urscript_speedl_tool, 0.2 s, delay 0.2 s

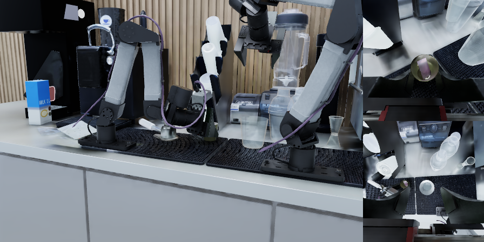R 248 18 1015, 28 63 73, 90 9 -43, 86. L 106 269 1092, 77 23 59, 61 0 -79, 53. Camera 306, 0 21 98, 100 0 0

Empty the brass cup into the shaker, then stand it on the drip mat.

speedl(in_tool([0.000, 0.000, 0.000, 0.00, 0.00, 0.00]), a=5) # right
rq_move(0) # right
speedl(in_tool([0.098, -0.034, -0.046, 0.40, -0.19, 0.48]), a=5) # left
rq_move(219) # left
